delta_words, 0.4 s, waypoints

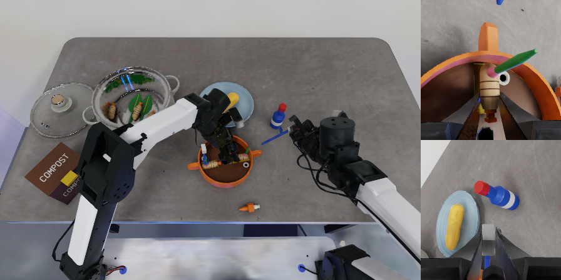R 227 583 347, -16 60 79, 62 68 -39, 11. L 74 688 313, 57 79 -23, 19 -39 -90, 18. Camera 739, 0 88 47, 100 0 0

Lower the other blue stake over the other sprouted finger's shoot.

R left 48 up 30 near 25 tipaway 11 ccw 14 tipright 21 close 11 L right 0 close 18
